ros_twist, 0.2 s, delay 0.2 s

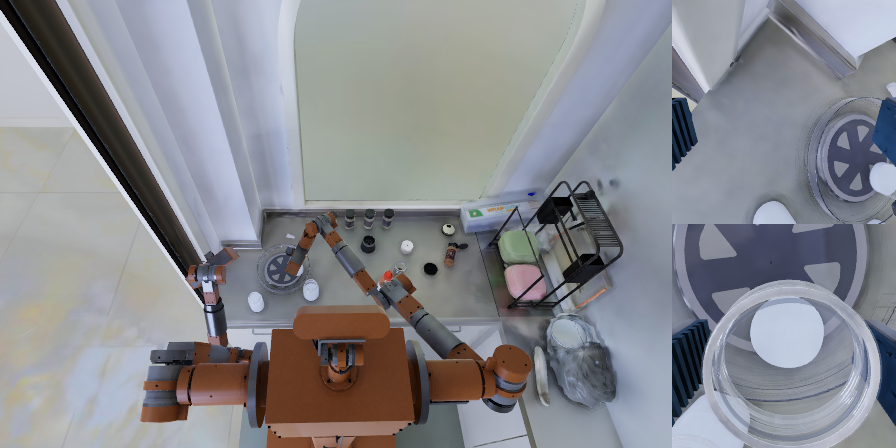R 514 134 79, 9 23 -97, 92 -38 0, 69. L 467 385 167, 56 -1 -83, 51 -79 35, 88. Camera -171 28 1332, 57 -3 -82, -2 -100 3

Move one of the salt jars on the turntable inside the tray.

right_twist: {linear: {x: -0.147, y: -0.128, z: 0.116}, angular: {x: 0.38, y: -0.22, z: -0.18}}
right_gripper: {position: 0.086}
left_twist: {linear: {x: 0.000, y: 0.000, z: 0.000}, angular: {x: 0.00, y: 0.00, z: 0.00}}
left_gripper: {position: 0.088}
